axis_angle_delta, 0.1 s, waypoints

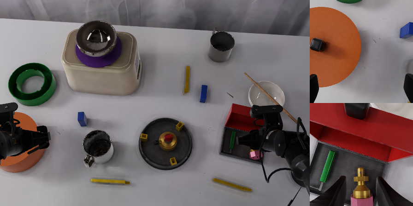R 347 -275 83, 39 5 -92, 12 -99 0, 35. L 261 361 186, 39 9 -92, 24 -97 1, 99. Camera 5 6 981, 43 3 -90, 7 -100 0

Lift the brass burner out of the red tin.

right position: 0.1 -0.1 -1.4; rotation: -0.71 0.53 0.47 0.6; gripper: 3.6
left position: 0.0 0.0 0.1; rotation: 0.87 -0.04 0.48 0.4; gripper: 10.0
